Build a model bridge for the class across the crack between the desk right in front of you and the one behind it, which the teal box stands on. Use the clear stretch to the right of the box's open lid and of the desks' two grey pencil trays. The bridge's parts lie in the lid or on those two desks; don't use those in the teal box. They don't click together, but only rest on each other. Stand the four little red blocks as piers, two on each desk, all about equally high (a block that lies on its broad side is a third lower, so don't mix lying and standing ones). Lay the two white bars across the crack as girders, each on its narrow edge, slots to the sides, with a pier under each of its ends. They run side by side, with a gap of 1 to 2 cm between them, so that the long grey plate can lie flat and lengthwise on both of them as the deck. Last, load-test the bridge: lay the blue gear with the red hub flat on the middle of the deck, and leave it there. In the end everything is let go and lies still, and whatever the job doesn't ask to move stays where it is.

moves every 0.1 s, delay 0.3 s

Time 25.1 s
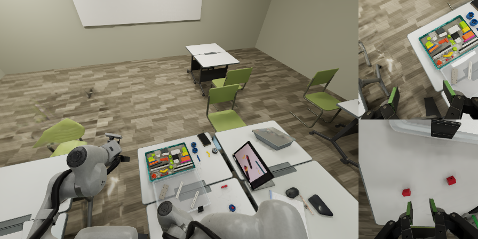C545 R499771273513596477583501555038e566622257 L422689358502587549600502492087e427648207

R493505491501496500500
R495504494501497500500
R496503495
R496503495500498500500
R495503495500497500500
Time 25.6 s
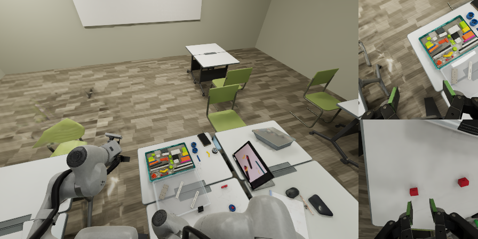C545 R497774269515597480578500562038e562622260 L422689358502587549600502492087e427648207

R495504494500497500500
R495503494
R497502497
R498501499
hold
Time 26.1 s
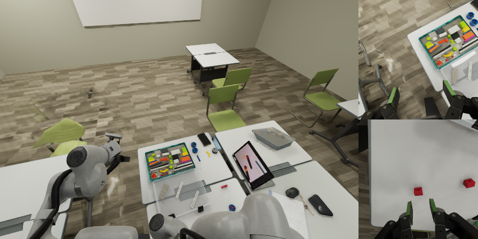C545 R495775266517597481576500566038e560623262 L422689358502587549600502492087e427648207

hold
R499508501500499500500
R499513501
R499514501
R499510501
R499507501
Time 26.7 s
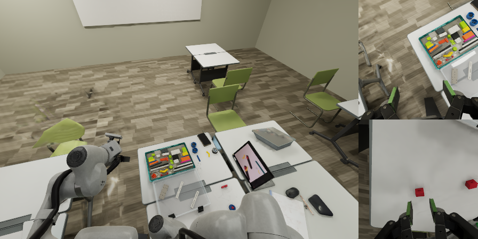C545 R495778265517597482575499566038e558624264 L422689358502587549600502492087e427648207

R499508500
R499508500
R499507500
R499506500
R499505500
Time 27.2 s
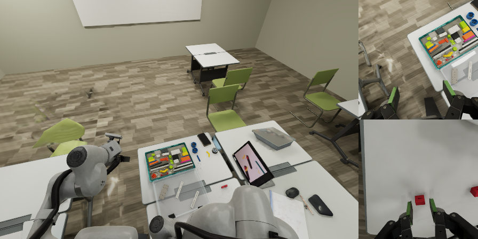C545 R495782266517597481575500566038e554625269 L422689358502587549600502492087e427648207

R498503500
R498501500500499500462
R499500500500499500462
R500501499500500500465
R499501500500500500474
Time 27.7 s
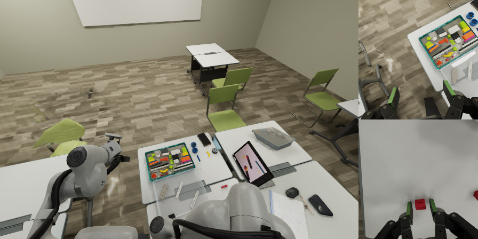C545 R495784266517597482575500567035e552626271 L422689358502587549600502492087e427648207

R499501499500500500481
R499501499500500500481
R500501500500500500481
hold
R500486500
R500472500
R500455499
R501450498
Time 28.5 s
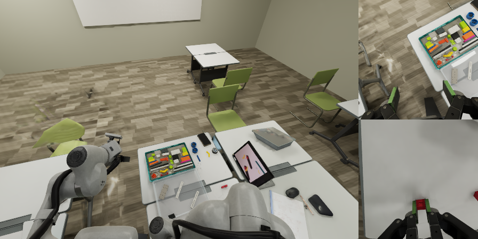C545 R495784266517597482574500567019e555625267 L422689358502587549600502492087e427648207

R502463499
R501476499
R501493499
R500497500
hold
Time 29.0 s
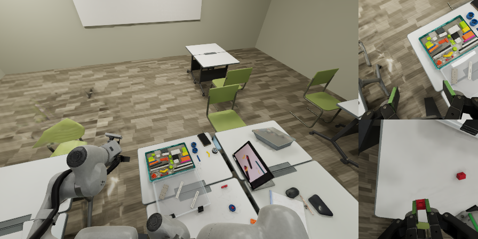C545 R495764266517597482574499567019e568621253 L422689358502587549600502492087e427648207

hold
R497498512499501501490e498500504
R492497548497505503490e491501520
R493498602496510505490e484503544
R514504652496514505490e482507568
R516505600498508502490e489506546
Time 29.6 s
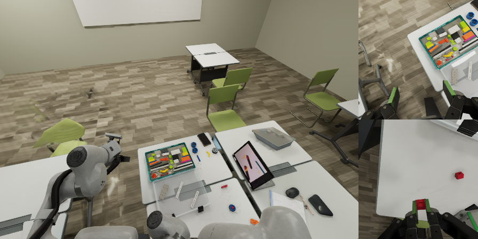C545 R493763273514597481577502564019e568622256 L422689358502587549600502492087e427648207

R546509611500510501490e500509547
R593514640502515500490e514514558
R591515624501512500490e514513553
R621525608499510498490e520519558
R620519574502510494490e523517540
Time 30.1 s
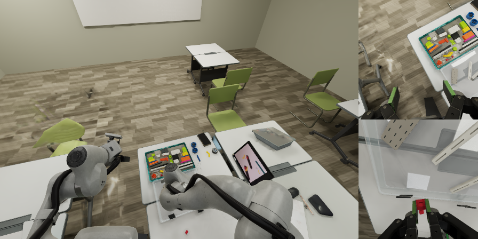C545 R511765336504597478589506545019e566625279 L422689358502587549600502492087e427648207

R604510555501508496490e522510525
R594514532498505498490e522512525
R542507514500503496490e508507512
R542502511500503497490e509504507
R514501503
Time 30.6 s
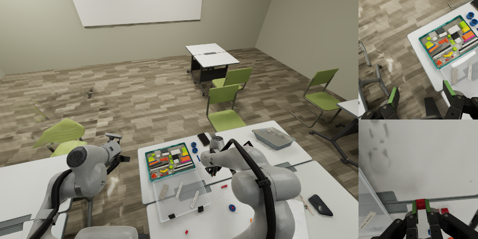C545 R569776373505597476595503530019e577632301 L422689358502587549600502492087e427648207

R486498499
R494498500
R504498500
hold
R497499500
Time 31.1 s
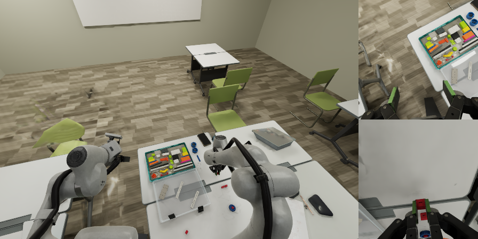C545 R579777376507597476596500527019e579634303 L422689358502587549600502492087e427648207

hold
hold
hold
hold
hold
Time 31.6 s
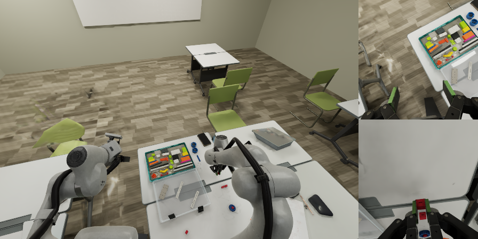C545 R579777375507597475596500527019e579634303 L422689358502587549600502492087e427648207

R500503500
R500506500
R500508500
R500508501
R500507501
R501507501
R501507501
R501507501
R500506501
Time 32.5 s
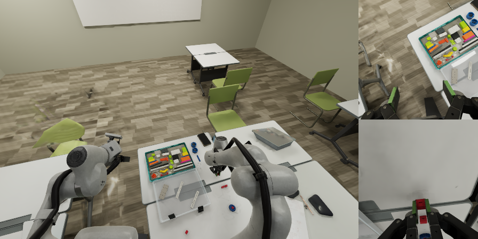C545 R579781375507597475596500527019e579635305 L422689358502587549600502492087e427648207

R500506501
R500505502
R501504502
R501503502
hold
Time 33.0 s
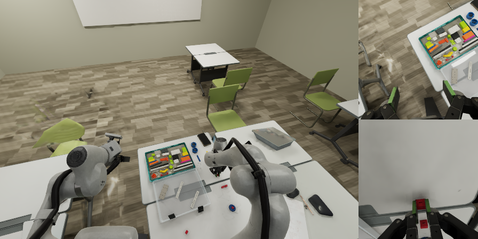C545 R579783375507597475596500527019e579636307 L422689358502587549600502492087e427648207

hold
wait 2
R500500501501500500514
R500500500501500500513
R500496499500500500513
R500492499500500500507
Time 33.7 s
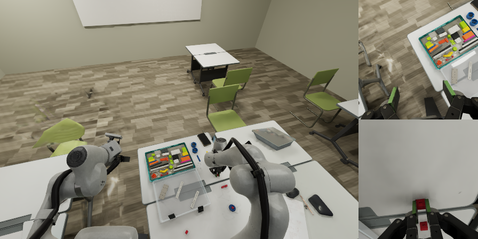C545 R579784376507597476596500527019e579637307 L422689358502587549600502492087e427648207

R500475500
R500462499
R500465498500500500506
R499479498499500500506
R498497498
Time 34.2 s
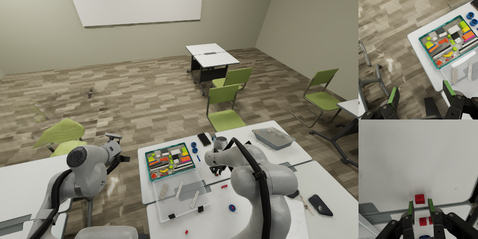C545 R580776376507597476596499527032e579635304 L422689358502587549600502492087e427648207

hold
hold
hold
hold
R492499498500499501500e498498497
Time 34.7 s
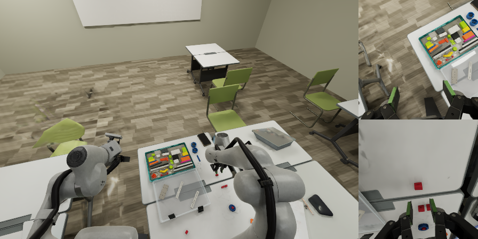C545 R579771375507597476596500527038e578631298 L422689358502587549600502492087e427648207

R473499490500496501500e493496493
R448500477500493501500e486493486
R427501461501490501500e480490478
R419502447501488502500e479488471
R418502432500486502500e480488466
R423503420500485501500e484488463
R433504410501485500500e489489460
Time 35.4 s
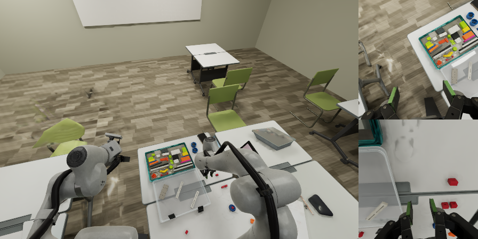C545 R551771361509597477591502542038e572628291 L422689358502587549600502492087e427648207

R450505405501485500500e496490460
R466505407501485500500e503491462
R481505416501487500500e507493466
R493506427501488500500e509495472
R501506442501490500500e510496477
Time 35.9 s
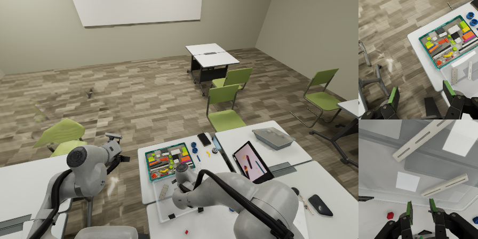C545 R518773314516597480574502567038e566623273 L422689358502587549600502492087e427648207

R504504458502493500500e510497484
R504502477501496500500e507499491
R502501493e503499498
hold
hold
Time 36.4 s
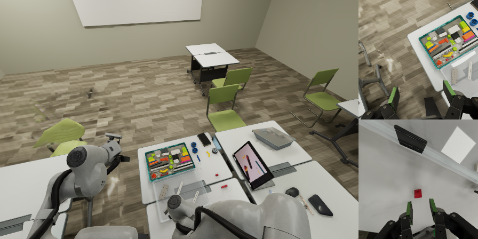C545 R517775286520597485562500579038e569621262 L422689358502587549600502492087e427648207

hold
hold
hold
hold
R500507500
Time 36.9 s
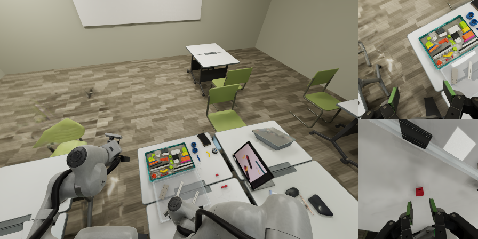C545 R517775287519597484562500579038e569621262 L422689358502587549600502492087e427648207

R500513500
R500514500
R500510500
R500506501
R500507501
R500508501
R500507501
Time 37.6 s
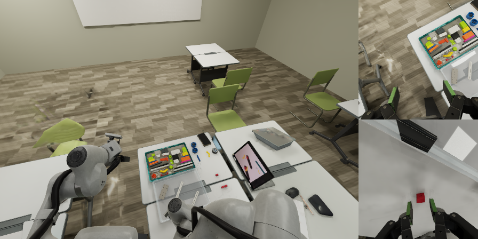C545 R517781287519597484562500579038e564622265 L422689358502587549600502492087e427648207

R500506501
R500504500
R500503501
R500501501500500500462
R500500501500500500462
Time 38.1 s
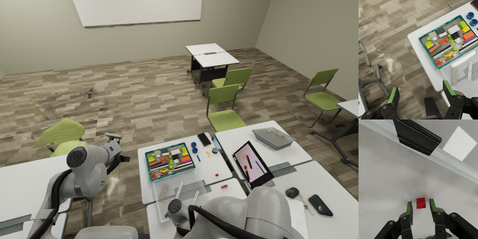C545 R517784287519597484562500579038e561623267 L422689358502587549600502492087e427648207

R500500500500500500465
R500500500500500500474
R500500500500500500483
R500500500500500500483
R501487502500500500483
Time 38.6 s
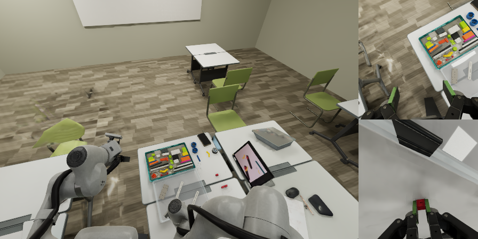C545 R517784287519597484562500579018e562623267 L422689358502587549600502492087e427648207

R501474504
R505467511500497500490
R509471517500495499490
R513481525500494499490
R512483528500494500490
R512484528500494500490
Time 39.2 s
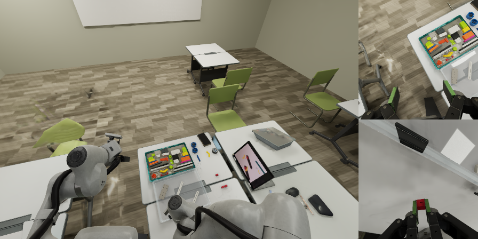C545 R518775290520597485560500580018e570621262 L422689358502587549600502492087e427648207

R513484527500493500490
R513486527500493499490
R515487527500493500490
R518492526500493500490
R521495525500492500490
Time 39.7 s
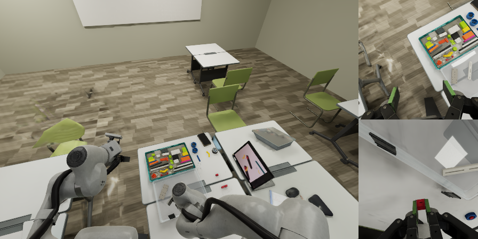C545 R524766304521597488550500587018e577620259 L422689358502587549600502492087e427648207

R523499524500492499490
R523499524500493500490
R523500525500493500490
R523500525500492500490
R523500525500492500490
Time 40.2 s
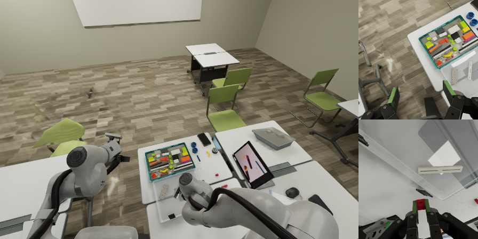C545 R536763319523597491536500593018e580620260 L422689358502587549600502492087e427648207

R523500525500492500490
R524500525500492500490
R524500524500492500490
R524500524500492500490
R524500524500492500490
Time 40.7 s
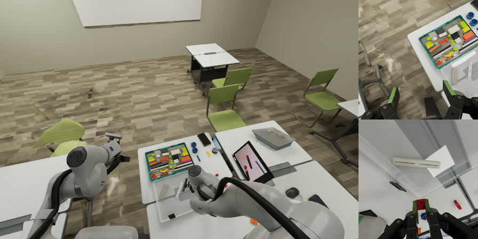C545 R548763332525597495522500598018e581620262 L422689358502587549600502492087e427648207

R522501525500492500490
R521501526500492500490
R520500527500492500490
R520500527500492500490
R520500528500492500490
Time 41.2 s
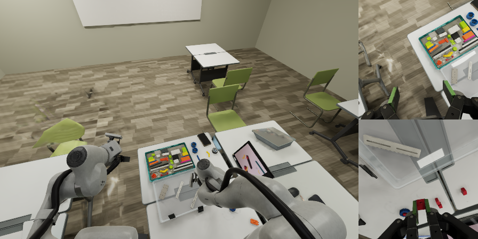C545 R561763344525597498507500600018e581621266 L422689358502587549600502492087e427648207

R520501528500492500490
R519504527500492500490
R519507526500493500490
R518513525500493500490
R517516525500493500490
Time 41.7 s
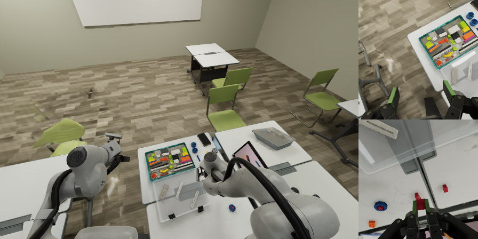C545 R572764358525597502493500600018e579622274 L422689358502587549600502492087e427648207

R516517523500493501490
R514514521500494501490
R510509515500496500490
R507507512500497500490
R506507510500497500490
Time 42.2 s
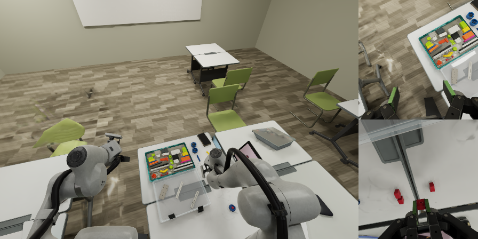C545 R581771370524597505480500598017e576625285 L422689358502587549600502492087e427648207

R507507510
R505506508500498500490
R502503507
R503502504
R503503504500498501490
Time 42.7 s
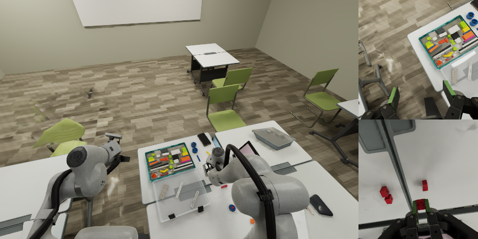C545 R584775375525597506476500597017e574628291 L422689358502587549600502492087e427648207

R503504505
R503504506
R501502505500499500490
R499501502
hold
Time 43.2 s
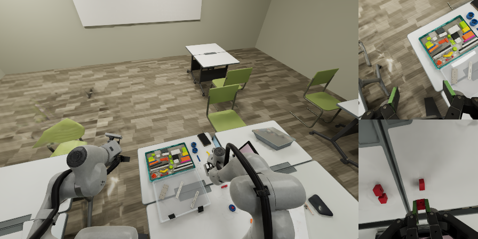C545 R587776378524597507474500596017e574629294 L422689358502587549600502492087e427648207

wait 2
R500503500
R500506500
R499508501
R499505501
R499504501
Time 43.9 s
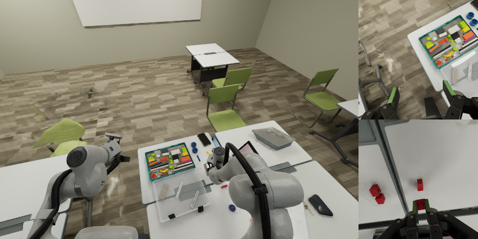C545 R587778378524597507473500596017e573630295 L422689358502587549600502492087e427648207

R500505501
R500507501
R499507501
R499506501
R499505501
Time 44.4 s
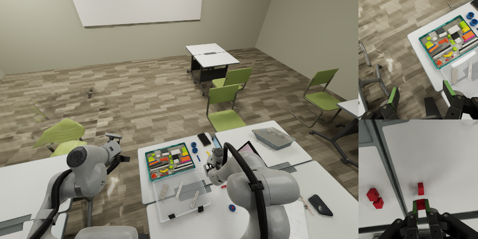C545 R587780378524597507473500596017e572631297 L422689358502587549600502492087e427648207

R500505501
R500504501
R500503500
R499502501
hold
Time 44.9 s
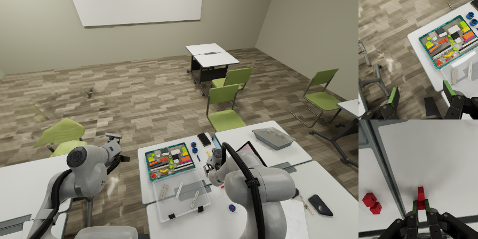C545 R587784378524597507473500596017e571632300 L422689358502587549600502492087e427648207

hold
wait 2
R500500500500500500515
R500500500500500500515
R500496500500500500515
R500492500500500500507
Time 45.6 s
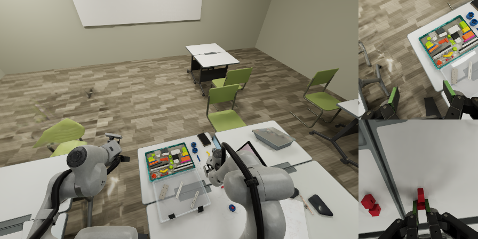C545 R586784378524597507473500596017e571633300 L422689358502587549600502492087e427648207

R500476499
R500463498
R500466497499500500506
R500479497499500500506
R500496499
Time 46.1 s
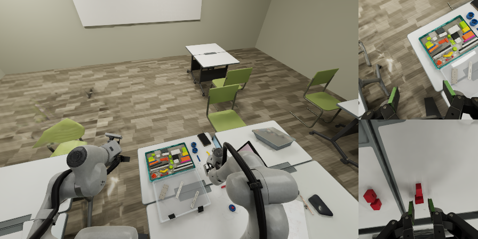C545 R586776379524597507473499596032e573630296 L422689358502587549600502492087e427648207

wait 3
L502502502e499498502
L509508507498501500500e495491509
L521518514495502499500e489480519
L533528521493503499500e484470532
L542535524492503499500e484466541
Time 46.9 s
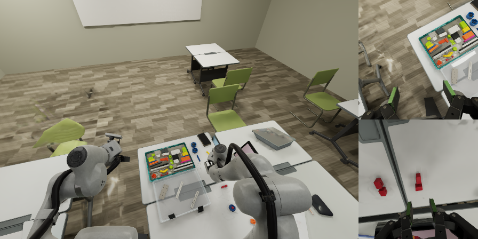C545 R586771379524597507473500596038e575627290 L423690359503588548600502491087e426645211

L550543522491504500500e486465549
L558550518491505501500e490465557
L566557512490505501500e496468564
L569564502489505501500e504473569
L570568493489506502500e512478571
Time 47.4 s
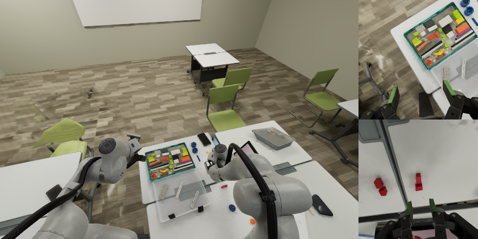C545 R586771379524597507473500596038e575627290 L447711368506594533599500483087e422631231

L569569483490506503500e520485569
L566568473491506503500e527493564
L558566466491506503500e532499557
L548561462492505503500e534504549
L539553462493504503500e533507540
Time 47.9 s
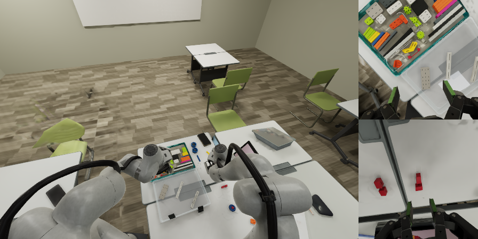C545 R586771379524597507473500596038e575627290 L483747360504599513596500472087e429621264

L530542465494504502500e528508530
L520531473496503502500e522507521
L511518485e513505512
L504506495e505502504
hold
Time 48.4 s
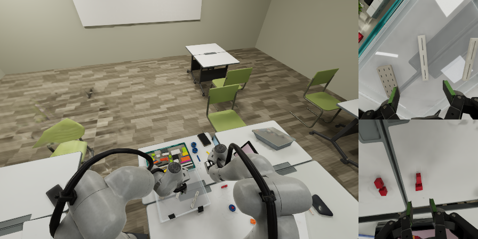C545 R586771378524597507473500596038e575627290 L501773340499600500593501464087e443623283

hold
hold
hold
L500502501499500500460
L500504502499500500460
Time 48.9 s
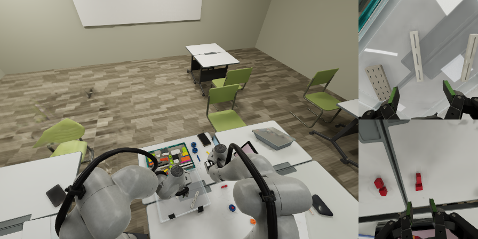C545 R586771378524597507473500596038e575627290 L502774339499600501593501464087e445624286

L501510502499500500460
L501513502500500500464
L501510502500500500474
L501508502500500500484
L501507501500500500494
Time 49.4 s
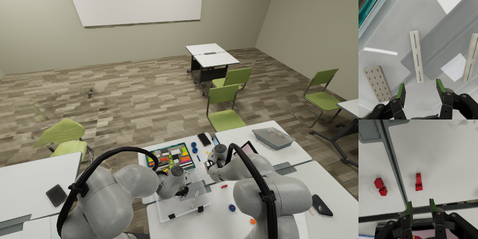C545 R586771378524597507473500596038e575627290 L502778339499600499593501464055e447625288

L501509500
L501508501
L501506501
L501507501
L501506501
